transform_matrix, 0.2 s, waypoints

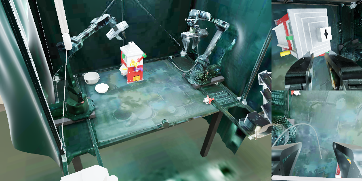R -70 -280 361, -19 7 -98, -9 99 9, 54. L 222 68 366, 27 -55 -79, -9 -83 54, 20. Camera -1021 484 936, 73 -30 -62, -38 -93 0
right matrix: -0.978 -0.086 -0.192 -0.070 -0.101 0.993 0.069 -0.280 0.185 0.087 -0.979 0.361; gripper: 0.054
left matrix: 0.958 -0.088 0.274 0.222 0.080 -0.834 -0.546 0.068 0.277 0.545 -0.792 0.366; gripper: 0.020

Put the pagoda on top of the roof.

right matrix: -0.962 -0.225 -0.154 -0.097 -0.232 0.972 0.026 -0.297 0.144 0.060 -0.988 0.357; gripper: 0.055
left matrix: 0.958 -0.086 0.273 0.222 0.080 -0.835 -0.545 0.068 0.275 0.544 -0.793 0.366; gripper: 0.021
